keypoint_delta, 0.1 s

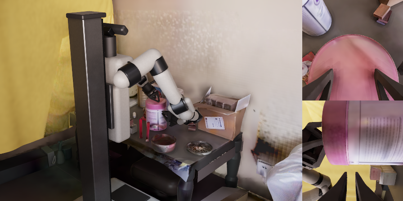R 76 768 1889, -71 -6 71, -4 100 5, 11. L 33 713 1984, 56 80 22, 35 1 -94, 58. Camera 905, 0 34 94, 100 0 0

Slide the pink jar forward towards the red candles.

R500500500500496500500505500 L493503499495504504497504495
